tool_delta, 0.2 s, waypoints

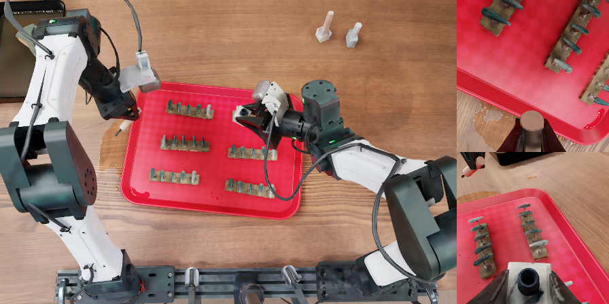R 34 779 319, -84 40 38, 44 9 89, 27. L -207 780 323, 30 94 -14, 44 -27 -86, 13. Camera 891, 0 96 29, 100 0 0

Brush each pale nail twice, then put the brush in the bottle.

R498468494510501496473 L523524483502516510487
